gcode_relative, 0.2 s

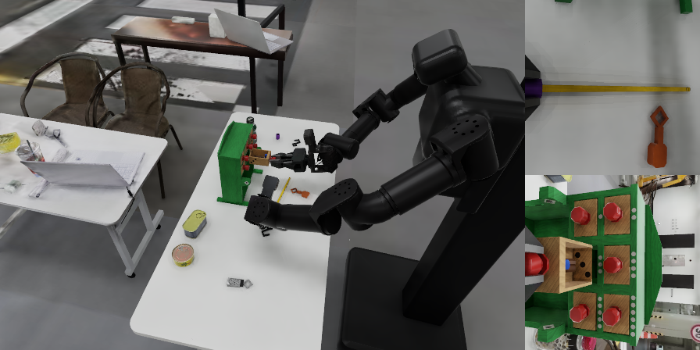R 525 -32 169, 98 3 -22, 3 -100 1, 20. L 504 122 19, -7 -58 -81, -99 12 0, 18. Camera 330 950 1042, 17 -70 -69, -97 -24 0

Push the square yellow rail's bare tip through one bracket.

T1 G91 G1 X4.0 Y0.3 Z-0.5 A0.5 B-2.0 C0.0 S0.0
T2 G91 G1 X0.0 Y0.0 Z0.0 A0.0 B0.0 C0.0 S0.0
